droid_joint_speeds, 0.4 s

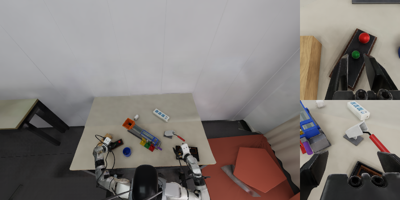R joints 9 -63 -22 -25 61 41 18, 290 -222 132, 79 38 -47, 43 -90 -1, 81. L joints -27 61 -2 40 -19 22 -64, 328 322 49, 60 -40 -70, -53 -85 3, 25. Camera -47 -39 1093, 65 4 -76, 3 -100 -3

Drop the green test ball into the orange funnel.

[0.00, 0.00, 0.00, 0.00, 0.00, 0.00, 0.00, 0.02, -0.07, -0.09, -0.05, 0.13, 0.05, -0.09, 0.03, 0.69]
